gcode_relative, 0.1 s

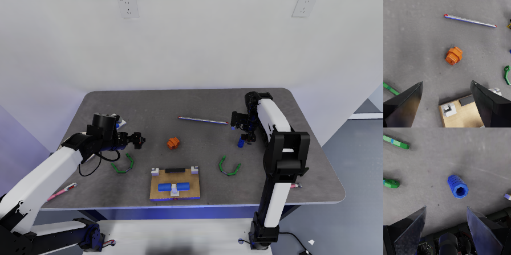R 400 -314 124, 11 -3 -99, 96 -26 11, 50. L 318 159 213, 58 -39 -72, -23 -92 31, 63. Camera -126 -53 815, 64 -1 -76, -1 -100 0

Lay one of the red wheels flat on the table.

T1 G91 G1 X-0.3 Y-8.7 Z1.9 A-0.8 B0.5 C1.5 S49.7
T2 G91 G1 X-1.0 Y-2.0 Z0.7 A0.9 B-0.7 C-1.7 S63.7
